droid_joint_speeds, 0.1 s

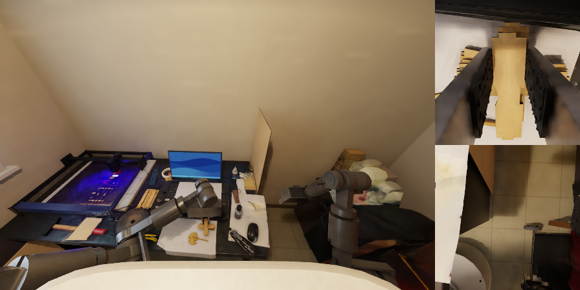R joints 126 -82 -86 -109 8 125 -1, 468 -366 181, 35 0 -94, -1 -100 0, 94. L joints -115 -106 149 -77 -14 103 -66, 442 67 39, 1 0 -100, 4 -100 0, 20. Torso joints 304. Base. Camera 57 0 828, 81 0 -58, 0 -100 0

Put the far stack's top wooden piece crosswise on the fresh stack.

[0.00, 0.00, 0.00, 0.00, 0.00, 0.00, 0.00, 0.00, -0.01, 0.00, -0.01, 0.03, 0.00, -0.03, 0.01, 0.83, 0.000, 0.000, 0.000, 0.00]
